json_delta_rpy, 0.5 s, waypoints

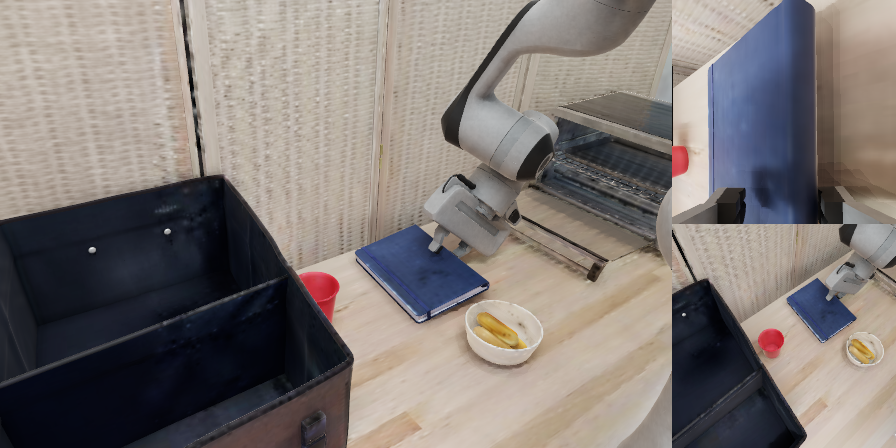R 474 -85 42, 6 63 -77, -8 -77 -63, 40. Camera -78 520 556, 72 -48 -50, -55 -84 2

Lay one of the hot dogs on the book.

{"arm": {"position": {"x": -0.7, "y": -6.4, "z": 85.6}, "rotation": {"roll": 0.5, "pitch": 0.1, "yaw": 0.4}, "grip": 0.53}}
